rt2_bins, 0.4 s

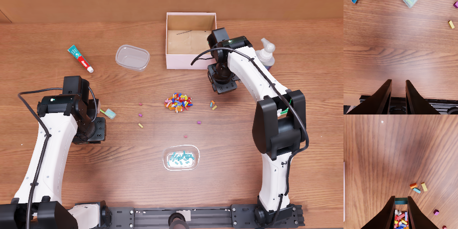R 420 -134 71, 2 1 -100, -96 -29 -2, 15. L 229 260 140, -1 -1 -100, 5 -100 1, 19. Camera 24 31 909, 34 0 -94, -2 -100 0

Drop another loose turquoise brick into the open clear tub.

0 88 148 138 127 131 164 222 128 128 128 128 128 128 200
